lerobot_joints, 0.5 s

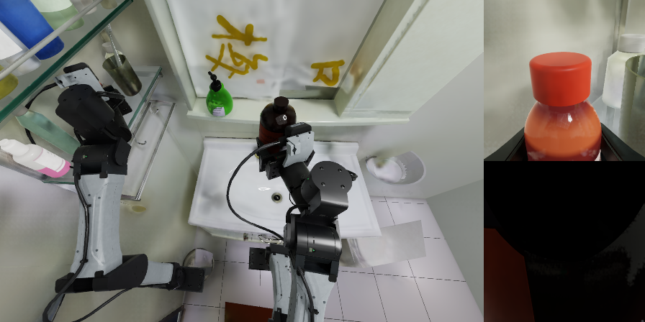R joints -5 50 80 -33 -28 -2, 264 -200 497, 98 17 -4, 17 -99 1, 75. L joints 7 95 118 -22 -33 1, 467 240 547, 89 45 1, 45 -89 -2, 42. Camera 20 -94 828, 50 -5 -86, -16 -99 -4
{"right_j1.pos": -5.1, "right_j2.pos": 49.6, "right_j3.pos": 80.5, "right_j4.pos": -33.5, "right_j5.pos": -27.9, "right_j6.pos": -1.5, "right_grip.pos": 76, "left_j1.pos": 7.1, "left_j2.pos": 94.6, "left_j3.pos": 117.6, "left_j4.pos": -21.9, "left_j5.pos": -33.0, "left_j6.pos": 1.4, "left_grip.pos": 43}

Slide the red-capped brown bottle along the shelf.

{"right_j1.pos": -4.6, "right_j2.pos": 50.4, "right_j3.pos": 80.0, "right_j4.pos": -32.0, "right_j5.pos": -26.3, "right_j6.pos": -0.9, "right_grip.pos": 53, "left_j1.pos": 7.2, "left_j2.pos": 93.8, "left_j3.pos": 115.5, "left_j4.pos": -20.4, "left_j5.pos": -32.9, "left_j6.pos": 1.4, "left_grip.pos": 21}
